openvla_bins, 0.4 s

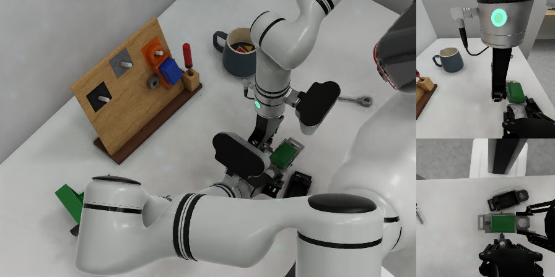R 110 11 1159, 0 50 87, -62 68 -39, 20. L 118 68 1127, 44 -13 89, 78 54 -31, 32. Camera 1079, 0 -50 -87

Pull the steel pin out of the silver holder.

128 128 128 128 128 128 36 128 128 128 128 128 128 82
